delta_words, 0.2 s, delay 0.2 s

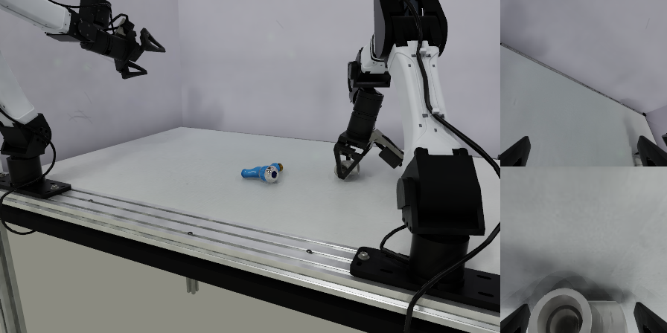R 235 276 897, -20 98 8, -45 -1 -89, 87. L -277 25 1132, 68 30 67, 67 -64 -39, 94. Camera 294, 0 29 96, 100 0 0

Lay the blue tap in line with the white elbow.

R left 23 up 72 near 11 tipaway 2 ccw 8 tipright 3 close 2 L right 0 tipaway 0
